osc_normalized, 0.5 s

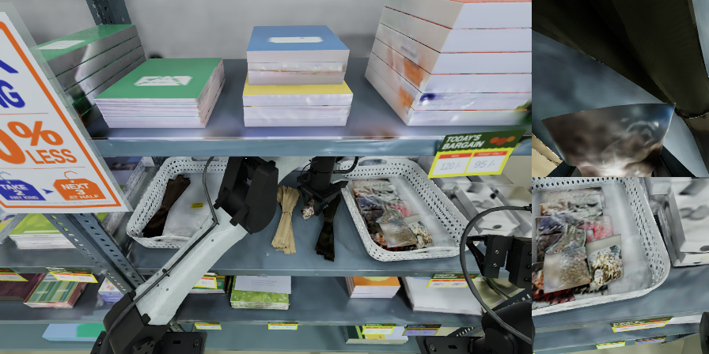R 134 -325 186, 81 -9 -58, -9 -100 2, 98. L 343 -41 40, -7 5 -100, -78 -62 2, 38. Camera -99 77 550, 75 2 -67, 2 -100 -2

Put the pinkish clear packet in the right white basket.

[0.000, 0.000, 0.000, 0.000, 0.000, 0.000, -1.00, -0.003, 0.003, -0.001, 0.000, -0.001, 0.000, 0.37]
